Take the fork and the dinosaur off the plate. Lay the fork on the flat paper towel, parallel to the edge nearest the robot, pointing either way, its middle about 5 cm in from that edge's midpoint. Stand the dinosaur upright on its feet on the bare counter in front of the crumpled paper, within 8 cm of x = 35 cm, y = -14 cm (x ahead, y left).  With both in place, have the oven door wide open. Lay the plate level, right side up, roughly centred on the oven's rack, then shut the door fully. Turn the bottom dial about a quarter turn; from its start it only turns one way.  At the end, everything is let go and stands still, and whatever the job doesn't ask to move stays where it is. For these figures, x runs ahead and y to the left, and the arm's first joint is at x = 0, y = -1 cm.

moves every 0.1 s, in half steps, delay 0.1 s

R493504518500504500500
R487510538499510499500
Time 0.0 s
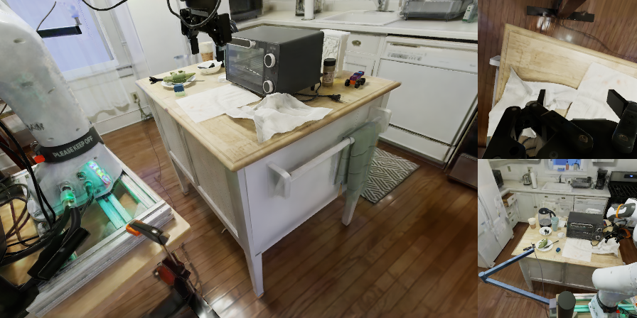C537 R476542413491599507424489563089e384433355

R472520585499522499492
R458532627499532499492
R445542654496538499489
R441548664494542500495
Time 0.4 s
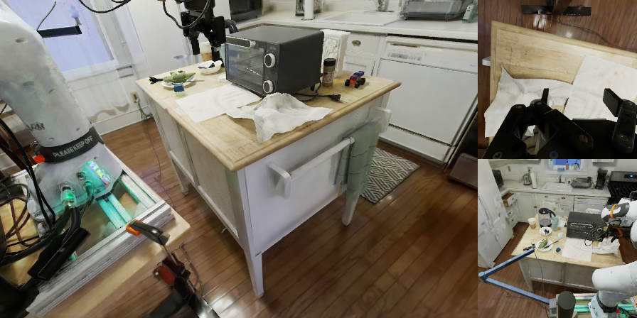C537 R472544427493600507432490572080e386433359

R442548665494544500490
R448546665497546500494
R452542667497546500490
R453542668497548500494
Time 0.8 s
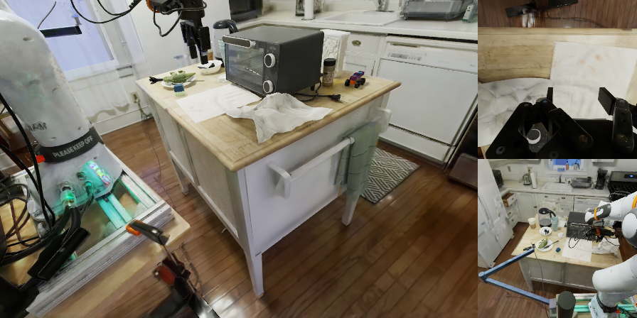C537 R462551451496600505448493585068e392432369

R452544670496548501490
R452544673496546501494
R453546674496546501491
R456548671494546500495
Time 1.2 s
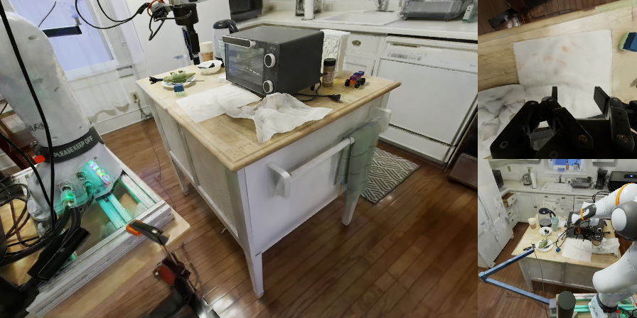C537 R453556475497600505469494595056e400434383

R458548673493546499490
R458550673493544499494
R456550674493544499490
R456550674493546499494
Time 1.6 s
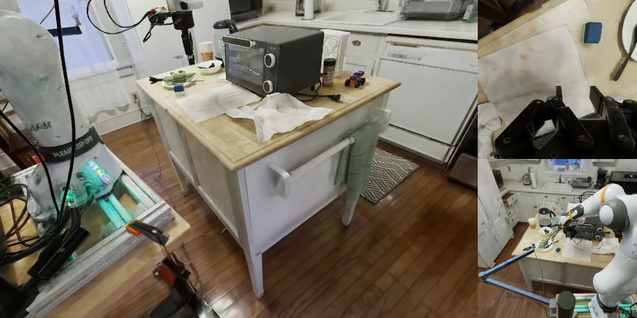C537 R445562499499600504491496599045e407440399

R458548667492544500490
R459546660492542500495
R473538626490534499495
R486530596492526497500
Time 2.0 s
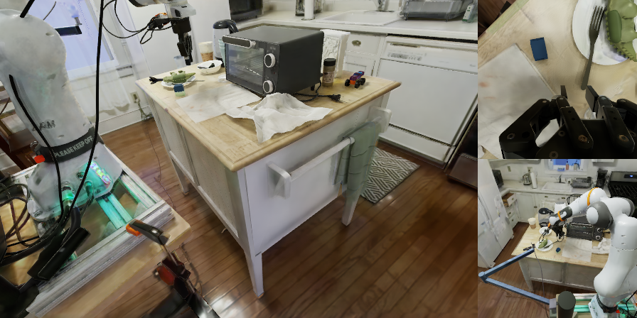C537 R437568522498600503511497599035e412449415

R500520557492518497500
R508510528494510497500
R511502508494506497500
R511498497494504497500
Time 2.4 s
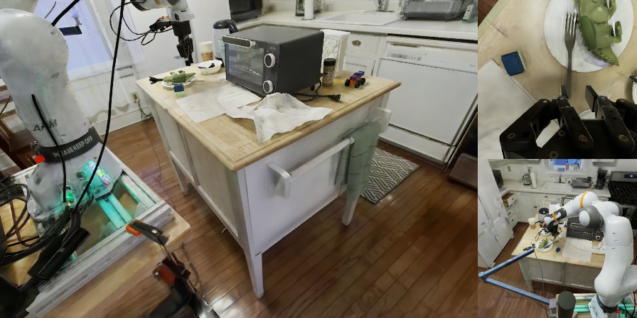C537 R436571530498600502517498599033e413455422

R507498493494504497500
R504500493494502497500
R503500494494502497500
hold
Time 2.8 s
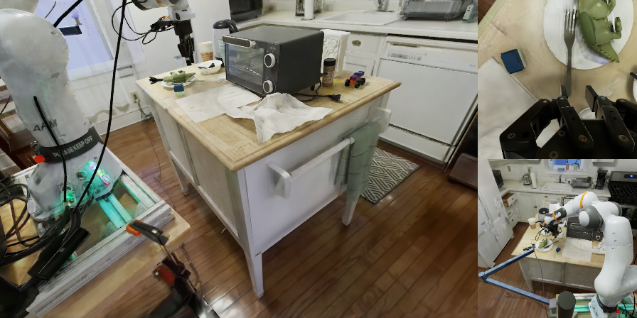C537 R437571529499600501518500598033e413455422

hold
hold
hold
hold
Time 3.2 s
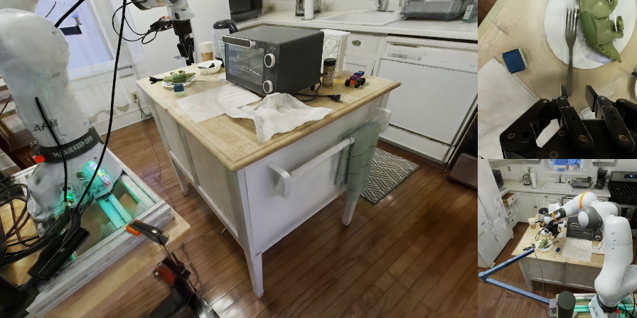C537 R437571529500600499518501598033e412456423

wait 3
R500512500
R500526500
R503558500
R506586503
R506596506
R504596507
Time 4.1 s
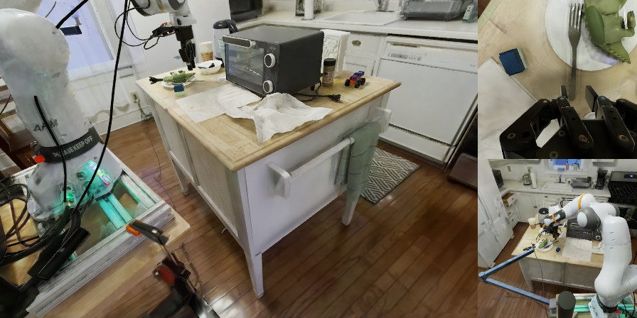C537 R437580528499600498518502598033e413459426

R503574508
R501554510
R501532510
R503518511
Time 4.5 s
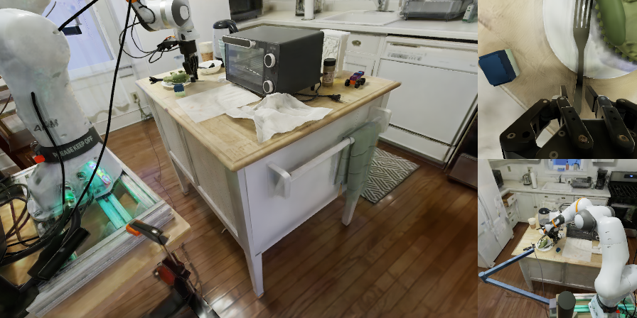C537 R437591528499600497518503598033e415464429

R501508510
R501502510
R501500510
R501500510
R501502507504500499467
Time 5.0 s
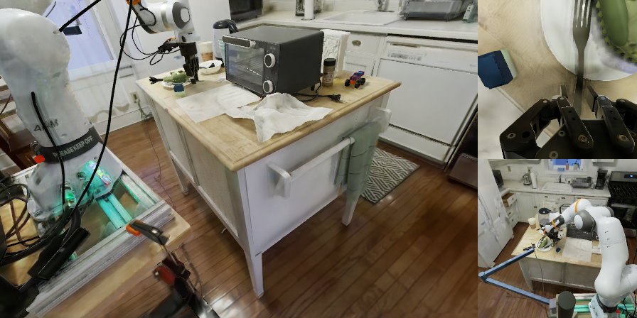C537 R437591528499600498518502598033e415464430

R500502506504500499467
R500502503503500500470
R499502499501500499480
R500502497500500500488
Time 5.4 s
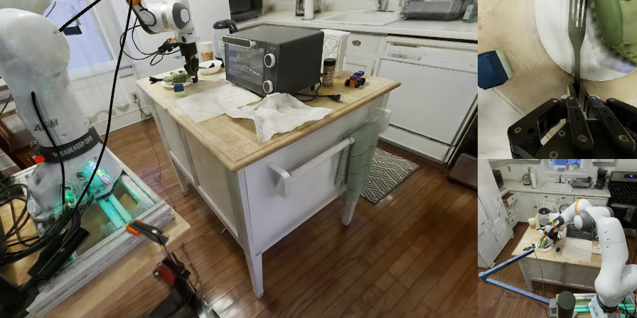C537 R438591530500600500518500598012e415464430

R499502496500500500488
R499502496500500500488
R499502496
R499502496
R500502494
R500500494
R500484494
R503468494
R508434489
R513400484499502501490
R518400442499518501490
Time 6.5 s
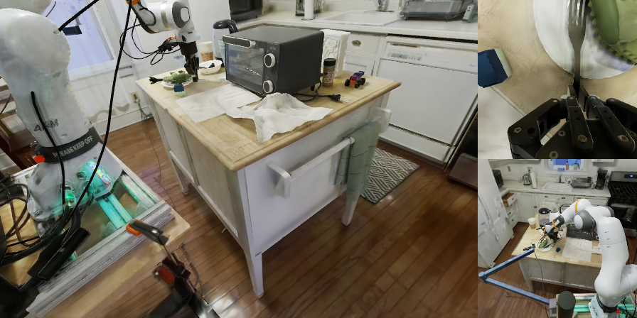C537 R439588530501600501518499598012e414462428

R520412401500530506490
R520444350500546508490
R520466319501556510490
R520480305504562510490
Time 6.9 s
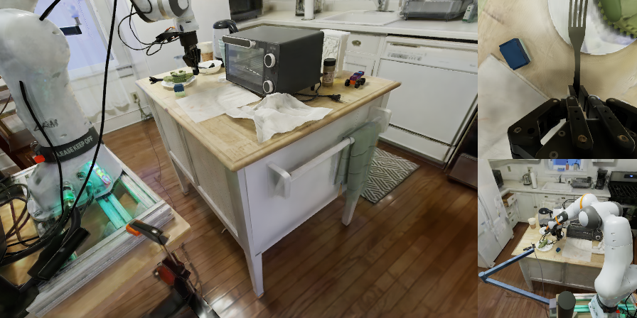C537 R444580516500600500536500593012e412453419

R515482301506564508490
R513482303507564507490
R511478308507564507490
R510476312508564506490
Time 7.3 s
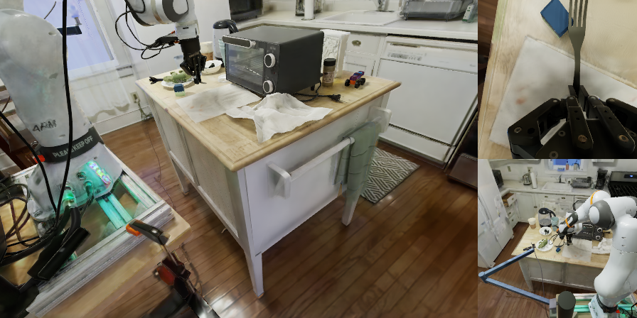C537 R449582487498600501564501576012e410442404

R513476315510564507490
R510490346510554504490
R508504376508544503490
R501528428507528501490
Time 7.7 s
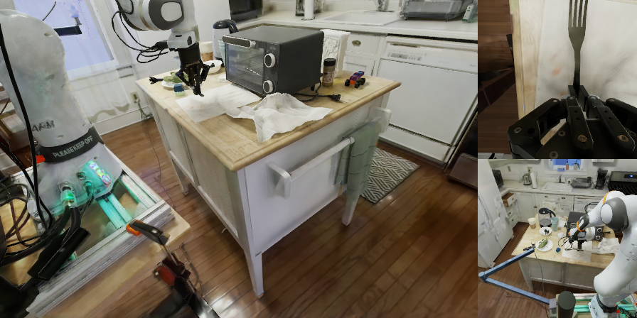C537 R452583461497600504584501555012e407437392

R499550470506516503490
R499548499506508503490
R503542514
R506526520
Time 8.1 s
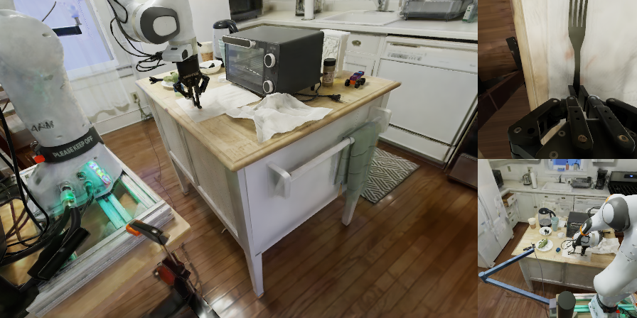C537 R451590455497600505588500547012e408437392

R506510523
R506498525504496501490
R507492527504494501490
R507490527504494501490
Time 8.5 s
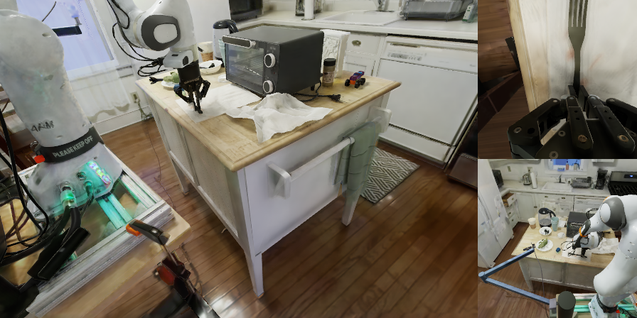C537 R451593454497600505588500547012e409438394

R507490527504494501490
R506492523
R504496513
R503500503
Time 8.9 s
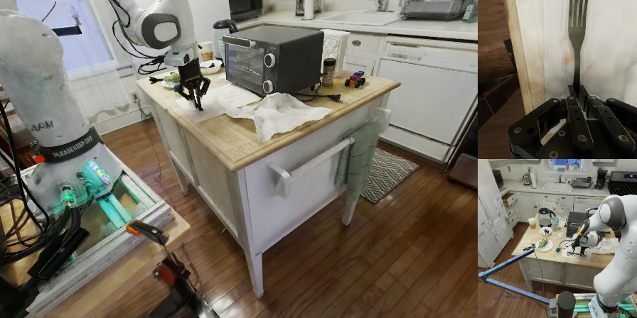C537 R451591458497600507587499549012e409438395

R501502496
R499502496
hold
hold
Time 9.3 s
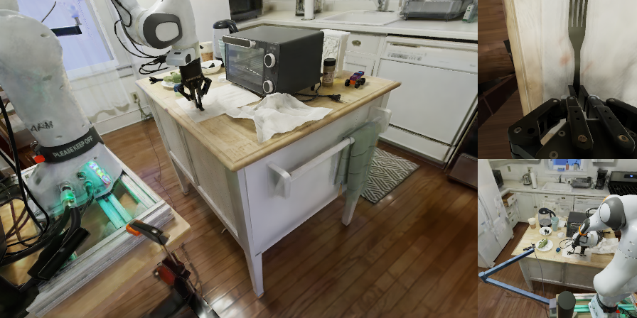C537 R452591457496600507587500549012e410438395

hold
R499504499
R499508499
R499512499
R500516500
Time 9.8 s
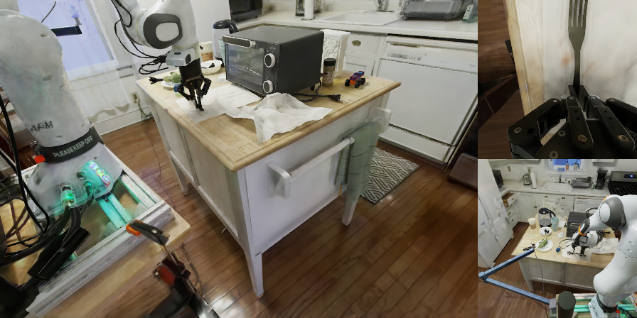C537 R451592457496600506587501549012e410438395

R501512501
R504508501
R506504503501500499518
R506502503503500497518
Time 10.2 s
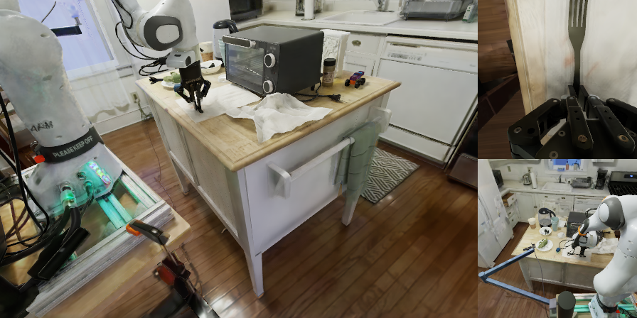C537 R451593457495600506587502549012e410439396

R506502503503500497518
R506502503503500497508
R504502501
R503502500
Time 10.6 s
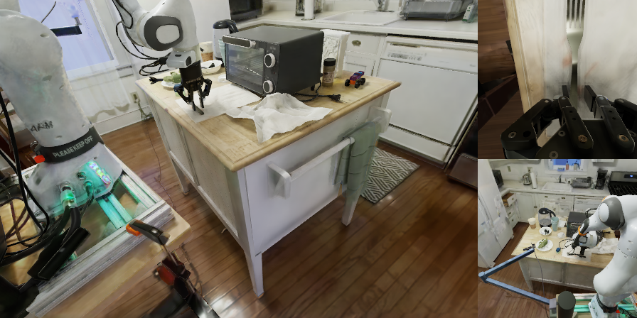C537 R451593458495600507587501549029e411439396

hold
hold
hold
hold
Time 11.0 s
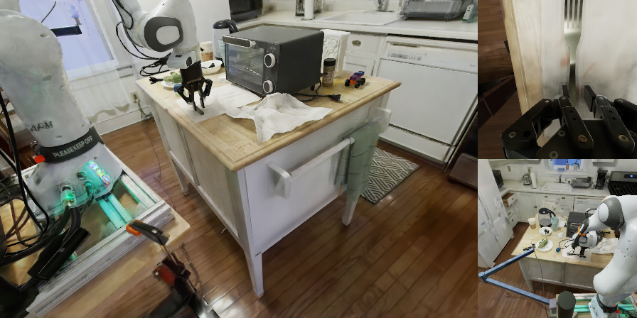C537 R452594458496600507587500549029e411439396

hold
R497484497
R499468499
R500428500
R497392500
R487378518501490499500
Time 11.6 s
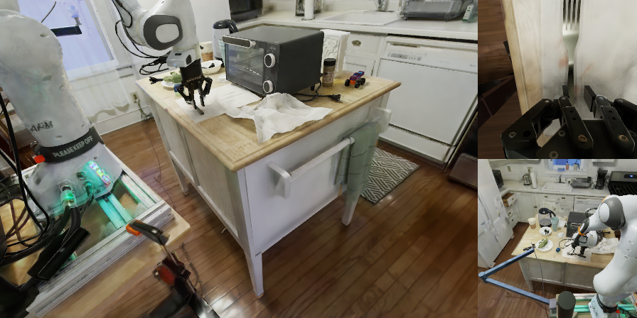C537 R452589459496600508586499550029e408437393

R480378537504482496500
R463410576510466493512
R446442610514450492512
R434472637517436489517
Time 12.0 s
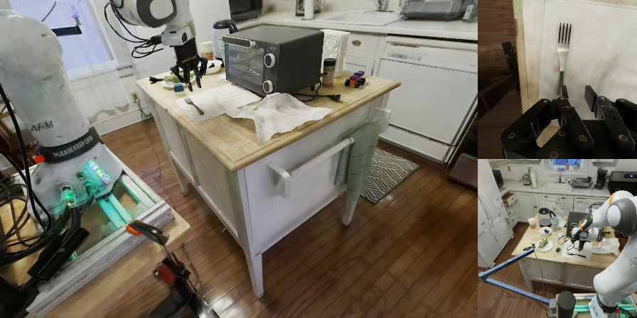C537 R449574468498599514578493562041e403434386

R432488656520430489508
R436500668524428487515
R441506673524428487508
R445510677524428487514
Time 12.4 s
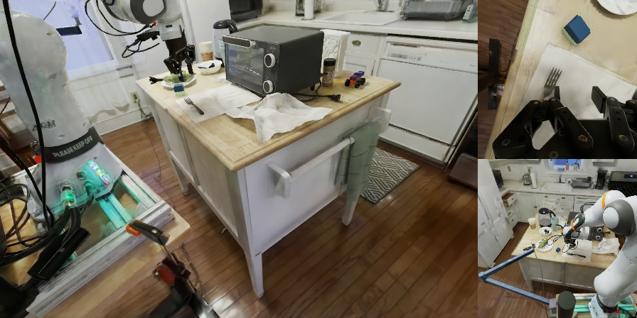C537 R438571490498597526550479584058e402436392

R444510678524428487508
R444508681524428487515
R442508682524426487509
R446506678524430487514
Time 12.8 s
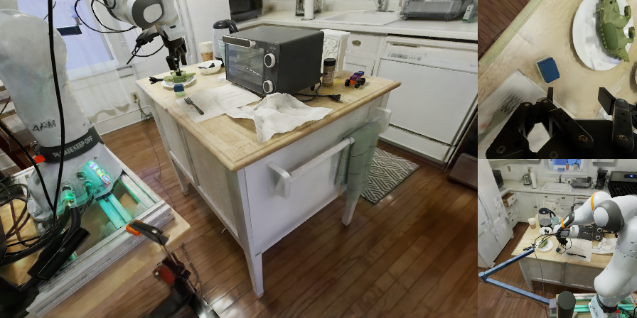C537 R428571514494593536514465593075e406441404

R452508673524432490508
R465508640518448493507
R477510610516460496500
R489510571508476497500
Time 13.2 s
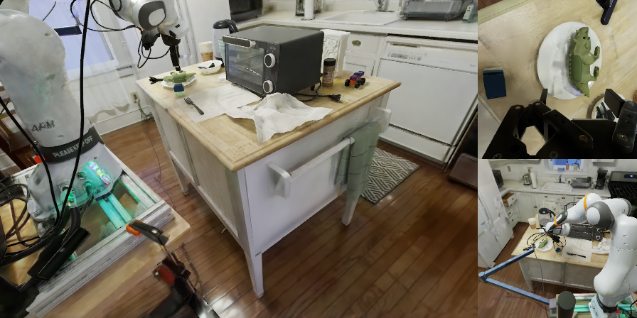C537 R421571534487589543485455588084e410448414

R496508541504486499500
R499504524501494499500
R499502516
R499500510
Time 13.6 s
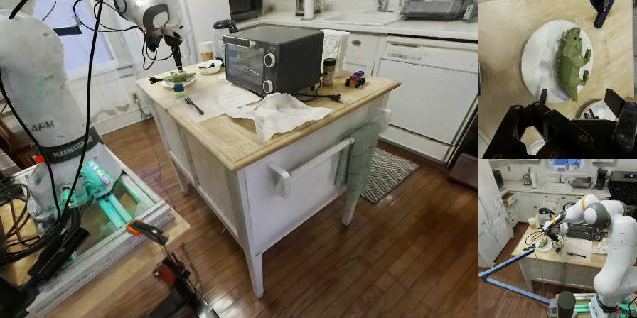C537 R421572538485588544480453586084e413451417

R497502508
R499504507
R499504504
R497504503
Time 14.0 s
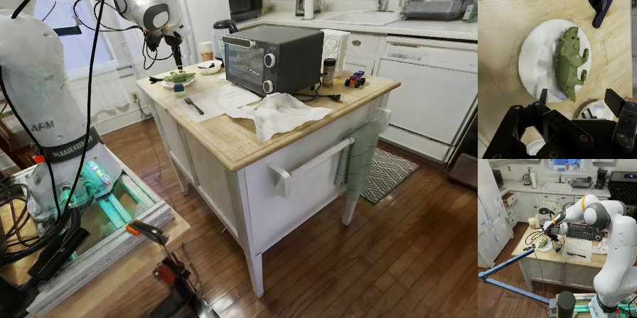C537 R421572539485588545479453586084e413451417

hold
hold
hold
hold
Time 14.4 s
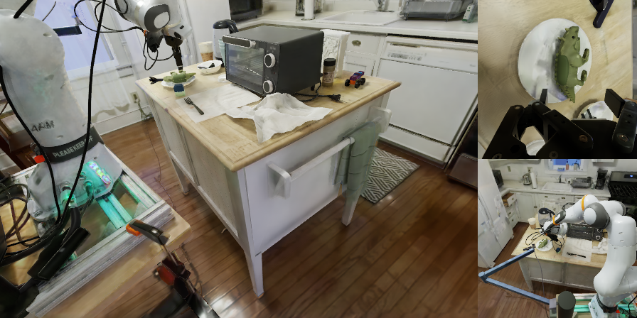C537 R421572539485588544479453586084e413452418

hold
hold
hold
R503498497
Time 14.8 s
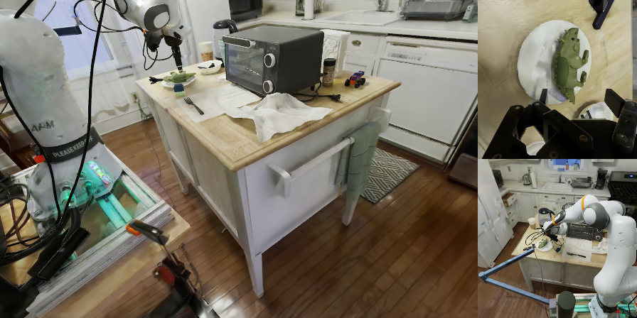C537 R420572539485588544479453586084e413452418

R503498497
R503498497
hold
hold
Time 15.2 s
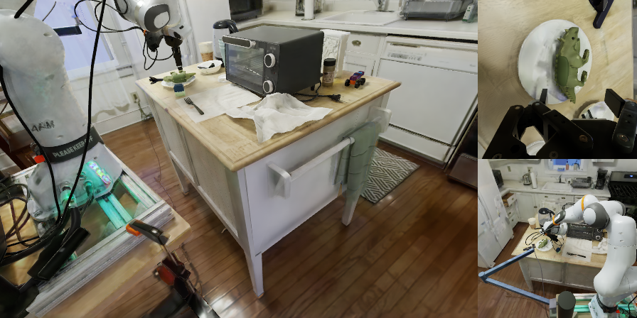C537 R421572539485589544479454586084e413452418

hold
R499508504
R496520510
R493546524499502501500
R490572538499504501500
R489588548
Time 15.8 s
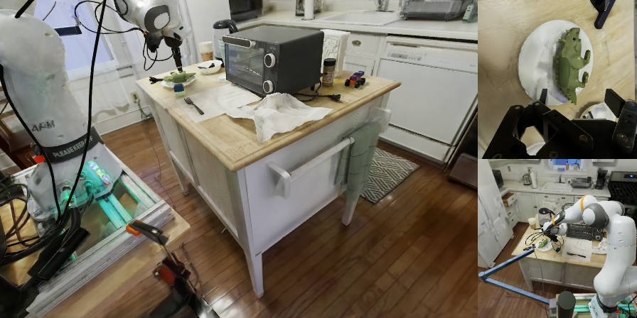C537 R420575540485589543480455587084e412454421

R490594555501506499500
R496580552503504497500
R499564547
R503542537
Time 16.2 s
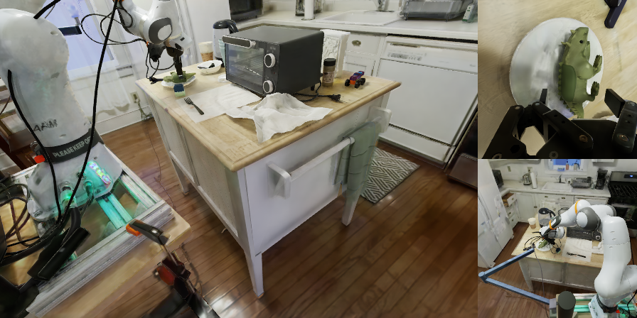C537 R417587545485590541481457588084e413460427

R506528528504504499500
R507518521504504499500
R506512517
R504512513
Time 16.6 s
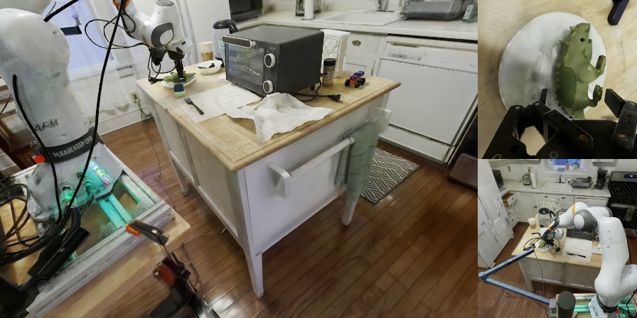C537 R418589547486590541481457588084e412463430

R503512511
R504512510
R504512510
R503512508
R501508507
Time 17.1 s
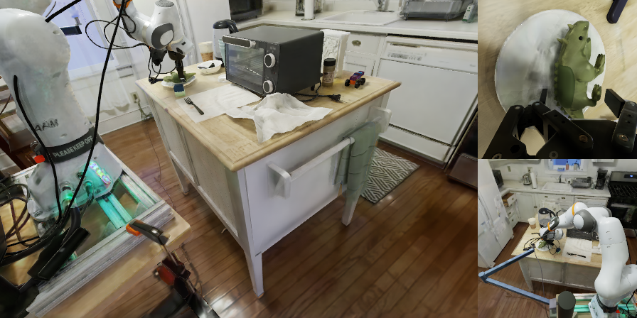C537 R418590548487590542482456588084e412464431

R500504503
hold
hold
R500496500
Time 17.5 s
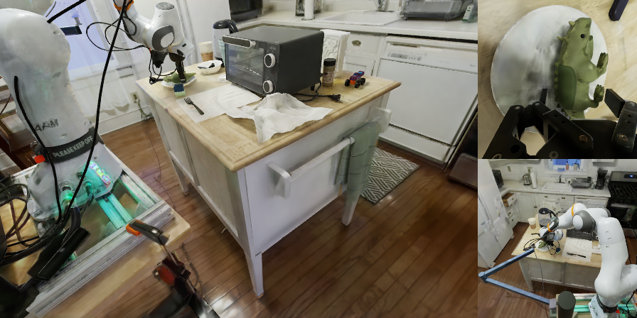C537 R418590549487589543482455587084e413465431

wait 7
R497498497501498501460
R497498497501498501460
R499498496500500500460
R501500496500500500460
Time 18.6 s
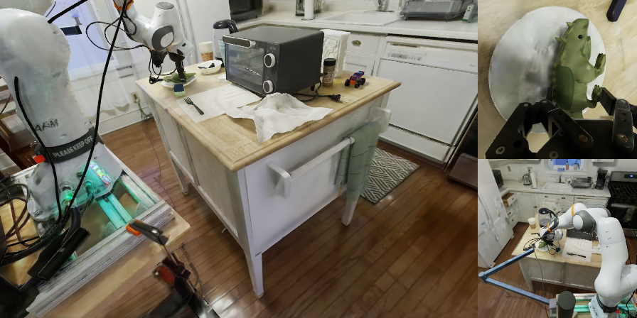C537 R418590549487589543482455587065e413465431

R501500496500500500460
R501500496500500500460
R501500496500500500460
R501500496
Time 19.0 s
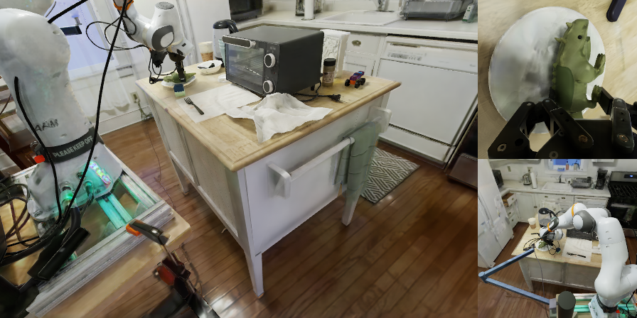C537 R418590549487589543482455587065e413465431

R501500496
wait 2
R500484497
R500470497
R501434496
R501400496
R508392466490500501490
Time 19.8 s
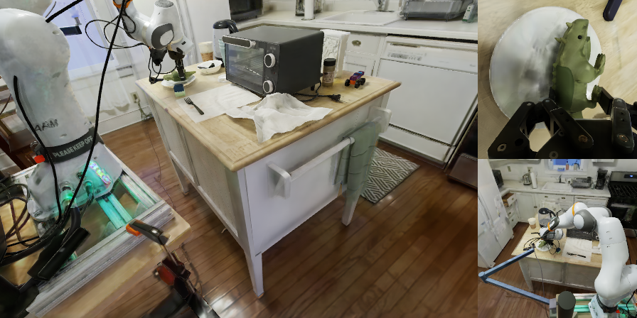C537 R418585549487589545481454587065e412462428

R517398435482502501490
R532424385469504500490
R542448350460506497490
R549466326455506494490
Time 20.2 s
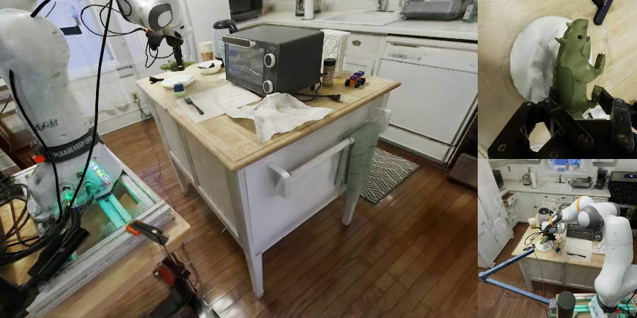C537 R422574538486593535481463591065e410452420

R551472319452508494490
R548472319452508494490
R545470322455508494490
R545468325455508494490
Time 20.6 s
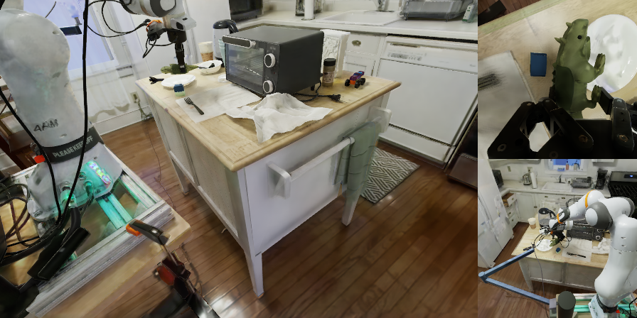C537 R431572511488599511482487597065e407444409

R547468329455508494490
R552470332455508492490
R558472337455508492490
R566480340453508490490
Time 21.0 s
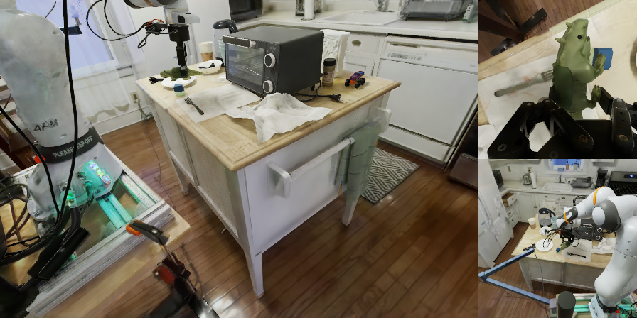C537 R439570484491599487484511598065e406440401

R573484344455508489490
R583490349453506487490
R588496353453506487490
R592498354452506486490
